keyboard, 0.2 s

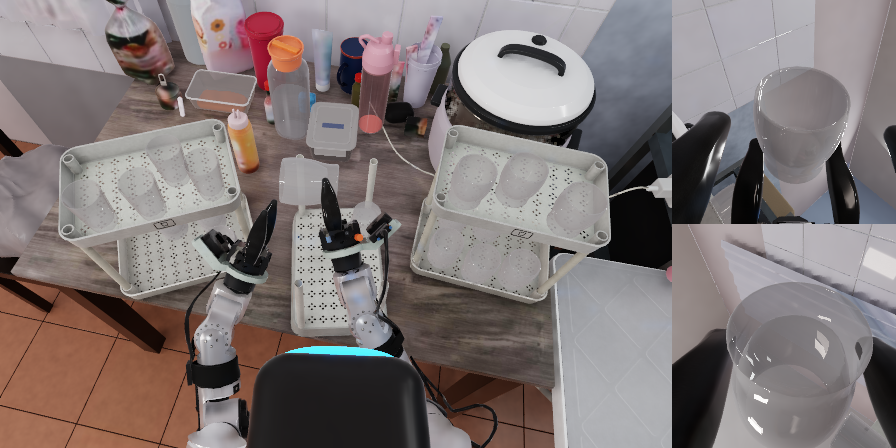R -3 534 381, -28 -59 76, 2 79 61, 60. L -93 563 351, 38 -62 69, -2 -75 -66, 77. Camera 907, 2 86 51, 100 -2 0

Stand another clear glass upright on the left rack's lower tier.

R> x15 L> d1 r1 w1
